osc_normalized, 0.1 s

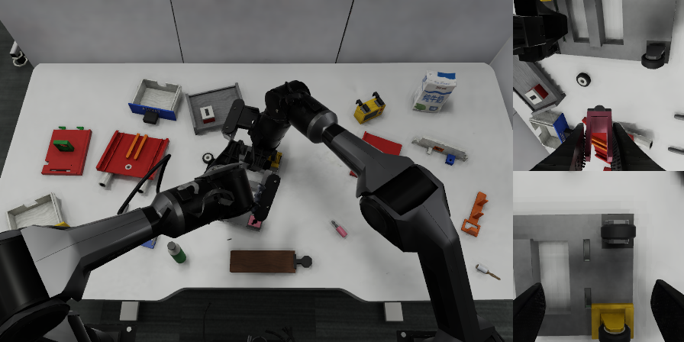R 405 23 59, 7 25 -97, 97 -26 0, 75. L 289 95 162, 46 18 -87, -85 36 -38, 16. Camera -14 16 840, 43 1 -90, 2 -100 0

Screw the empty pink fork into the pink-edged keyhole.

[0.000, 0.000, 0.000, 0.000, 0.000, 0.000, -0.51, -0.010, -0.054, -0.065, 0.058, 0.035, -0.059, 1.00]
